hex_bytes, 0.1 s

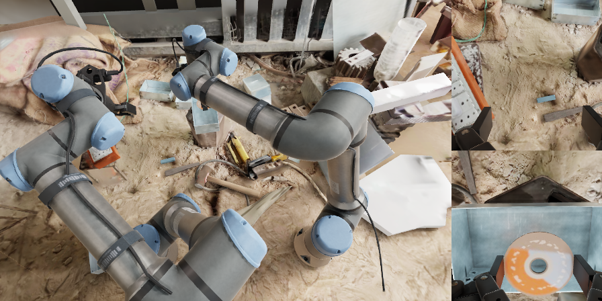R -110 741 690, 0 100 0, -15 0 99, 71. L -370 596 503, -3 89 46, 100 0 7, 88. Camera 1004, -2 85 52, 100 3 0

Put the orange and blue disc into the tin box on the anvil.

7F77FD8058008008004ED800800800800800800000
